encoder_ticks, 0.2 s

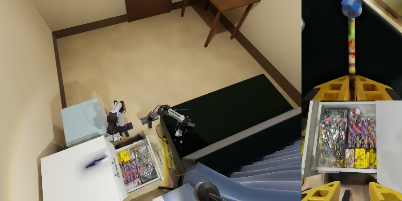R joints -26 63 95 -90 -15 -22, 199 -210 526, 57 1 -82, 1 -100 -1, 32. L joints 46 115 94 -72 26 97, 306 377 292, 27 -34 -90, -77 -64 1, 5. Camera 609 -64 1914, -43 17 -89, 36 93 0
1752,2766,3125,1023,1881,1800,32,2571,3358,3112,1223,2341,3155,5

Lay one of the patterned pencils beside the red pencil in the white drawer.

1752,2766,3125,1023,1881,1800,31,2546,3366,3197,1147,2334,3126,0
